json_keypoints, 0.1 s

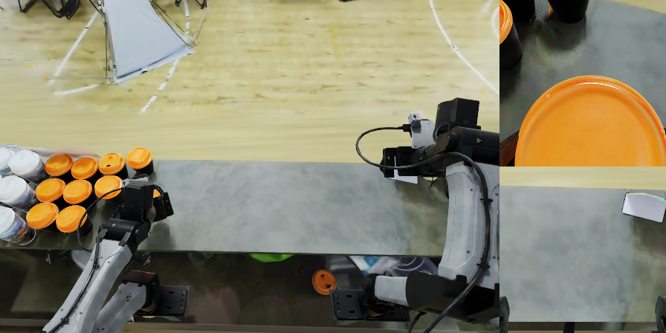R 270 -353 304, 46 0 -89, 1 -100 1, 98. L 243 330 131, 66 22 -72, 33 -95 1, 88. Camera -134 10 890, 56 3 -83, 2 -100 -2
{"right": {"points": [215.0, -352.3, 410.2, 269.5, -293.4, 303.2, 270.8, -411.6, 304.1]}, "left": {"points": [164.3, 303.7, 217.1, 261.0, 279.2, 131.1, 225.6, 381.6, 130.4]}}

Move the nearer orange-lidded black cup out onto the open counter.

{"right": {"points": [215.0, -352.3, 410.2, 269.6, -293.4, 303.2, 270.9, -411.6, 304.1]}, "left": {"points": [159.2, 275.2, 206.1, 251.0, 243.8, 117.6, 225.3, 347.2, 118.5]}}
